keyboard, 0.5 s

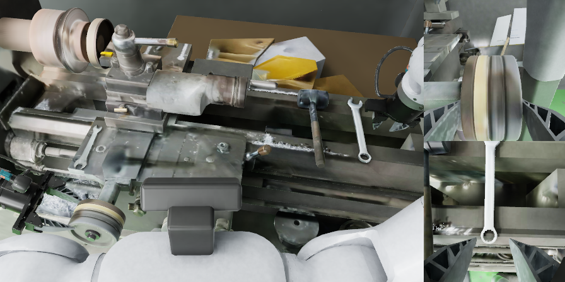R 410 585 574, 6 95 30, 99 -1 -16, 35. L -276 663 379, 92 37 -15, -16 1 -99, 57. Camera 676, 1 74 67, 100 -2 0

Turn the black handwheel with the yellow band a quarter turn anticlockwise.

L> f1 z15
